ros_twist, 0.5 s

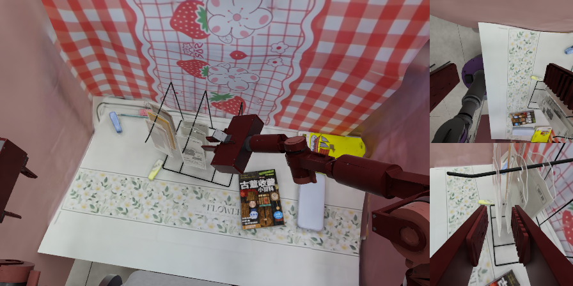R 475 32 270, 20 72 -67, 96 -27 0, 22. L 227 441 385, 1 1 -100, 100 -1 1, 92. Camera 85 -44 1146, 41 6 -91, 14 -99 0

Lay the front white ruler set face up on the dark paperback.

right_twist: {linear: {x: 0.008, y: 0.033, z: -0.033}, angular: {x: 0.00, y: 0.00, z: 0.00}}
right_gripper: {position: 0.021}
left_twist: {linear: {x: 0.000, y: 0.000, z: 0.000}, angular: {x: 0.00, y: 0.00, z: 0.00}}
left_gripper: {position: 0.092}
